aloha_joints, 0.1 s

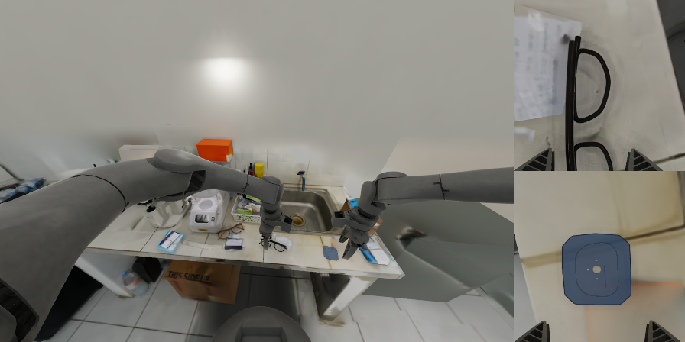R joints 57 -71 -141 -113 33 -45 38, 410 -368 63, 0 0 -100, 96 -27 0, 67. L joints -31 9 113 -84 -27 50 -49, 456 -29 28, 0 0 -100, -94 34 0, 51. Base. Camera 51 24 712, 84 1 -54, 1 -100 0
[-0.533, 0.157, 1.969, -1.459, -0.465, 0.877, -0.855, 0.43, 0.994, -1.238, -2.453, -1.977, 0.573, -0.789, 0.660, 0.56, 0.000, 0.000, 0.000]

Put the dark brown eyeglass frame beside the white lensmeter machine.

[-0.516, 0.149, 1.974, -1.435, -0.458, 0.864, -0.850, 0.42, 0.994, -1.238, -2.453, -1.977, 0.573, -0.789, 0.660, 0.57, 0.000, 0.000, 0.000]
